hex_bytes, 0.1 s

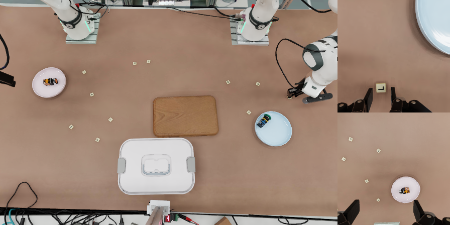R -601 661 316, -3 99 14, -100 -4 5, 89. L 648 1040 419, 0 100 0, -98 0 -18, 34. Camera 1082, -1 95 30, 100 1 0

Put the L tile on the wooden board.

8008008008008008000007FE7F78068008008009E4
